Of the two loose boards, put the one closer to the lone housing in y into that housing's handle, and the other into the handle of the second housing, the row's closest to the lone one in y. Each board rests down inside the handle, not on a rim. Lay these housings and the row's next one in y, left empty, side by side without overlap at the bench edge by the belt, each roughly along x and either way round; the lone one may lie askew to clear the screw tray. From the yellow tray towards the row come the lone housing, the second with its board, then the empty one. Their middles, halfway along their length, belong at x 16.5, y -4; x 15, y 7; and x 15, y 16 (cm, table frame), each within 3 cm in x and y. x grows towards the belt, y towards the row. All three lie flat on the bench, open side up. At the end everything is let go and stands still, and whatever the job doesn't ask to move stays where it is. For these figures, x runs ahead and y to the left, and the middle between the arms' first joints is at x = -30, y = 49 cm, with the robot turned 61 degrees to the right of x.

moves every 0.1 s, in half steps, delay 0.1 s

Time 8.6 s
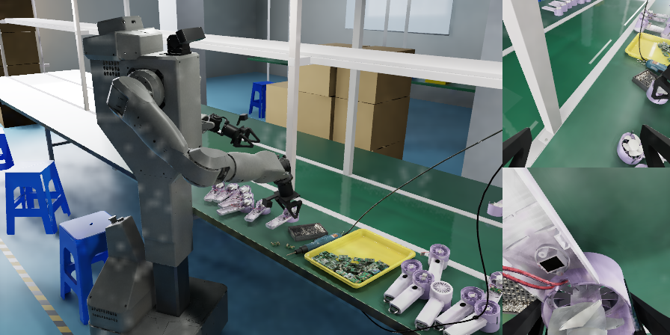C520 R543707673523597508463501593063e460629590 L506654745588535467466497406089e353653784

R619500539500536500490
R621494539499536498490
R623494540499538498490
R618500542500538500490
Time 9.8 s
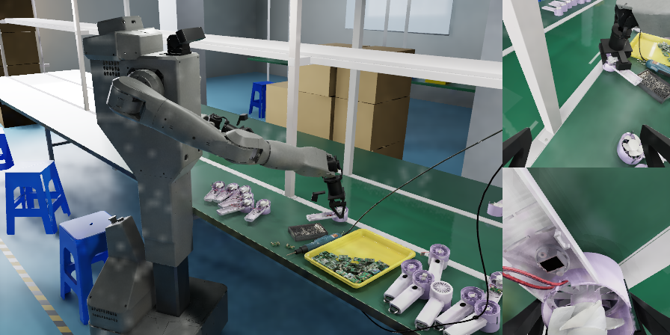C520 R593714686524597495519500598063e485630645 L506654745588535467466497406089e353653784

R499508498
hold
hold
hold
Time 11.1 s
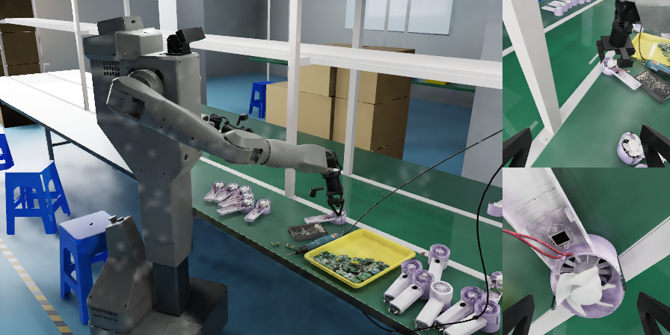C520 R590707686523597494520501598083e484630639 L506654745588535467466497406089e353653784

R424480438505534507500
R405504422504542511500
R393516418505546513500
R390516421506546511500
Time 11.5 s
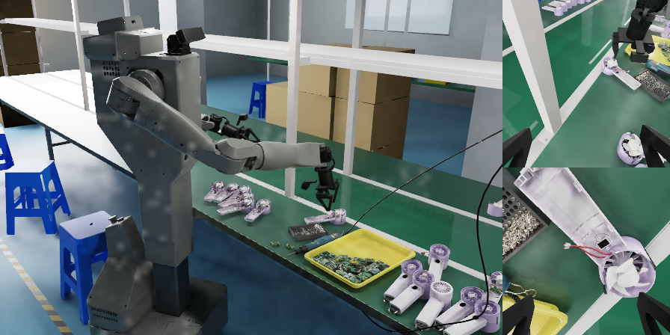C520 R577701675518598491544500590083e477633622 L506654745588535467466497406089e353653784

R394510426505544509500
R396504425507544508500
R398504425507544508500
R399506422507544508500
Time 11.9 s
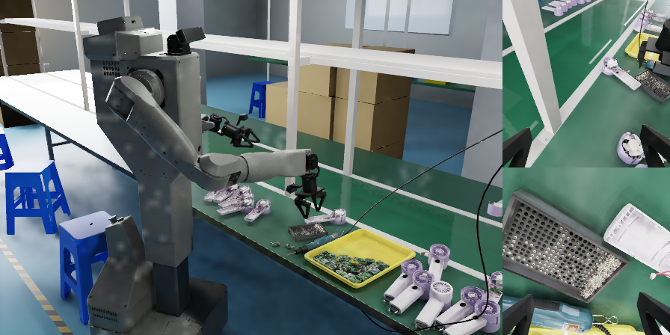C520 R557702661510599491571500571083e464639604 L506654745588535467466497406089e353653784

R393508424509544507500
R392508427509544507500e413498413
R391506425509544507500e409490414
R394504420509546507500
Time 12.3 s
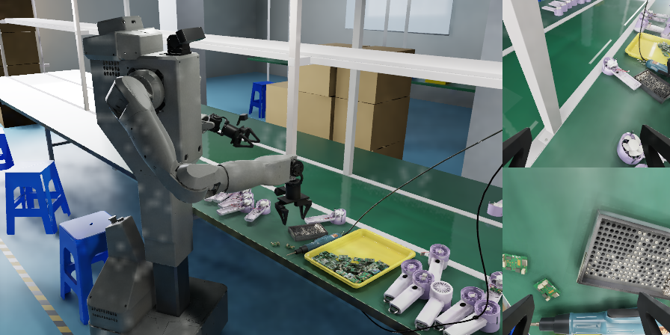C520 R538703648503600495589500545083e448642589 L506654745588535467466497406089e353653784

R421514435508536504500
R435536451505526502500
R461544480503512503500
R477540502e490502495
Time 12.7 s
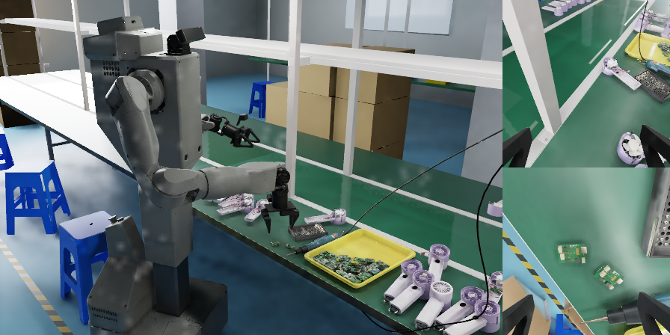C520 R525706635501600499597499523083e434642578 L506654745588535467466497406089e353653784

R495526508e504496499
R504510500
R508502499
R503502503
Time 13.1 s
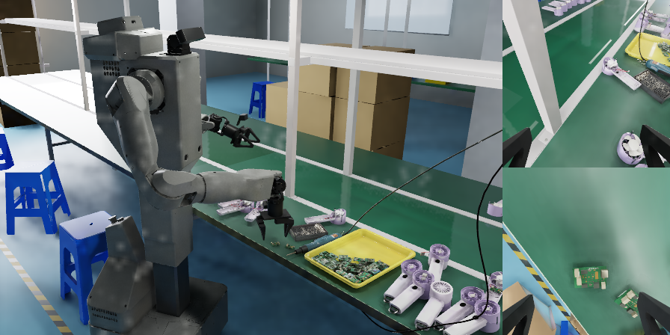C520 R522713636499600500597501523083e432643578 L506654745588535467466497406089e353653784

R500502504
R500500504
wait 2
R501506504500498500492
R501512504500496500492
R501522504500496500485
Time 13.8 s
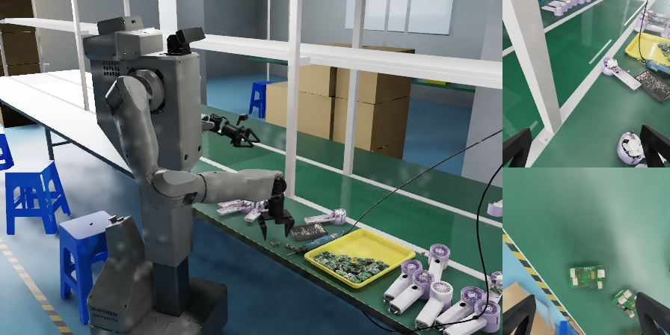C520 R523713637500600500597500523078e433643579 L506654745588535467466497406089e353653784

R500530504500496500485
R499528503500498500485
R494524502499498503490
R498514501499500503495
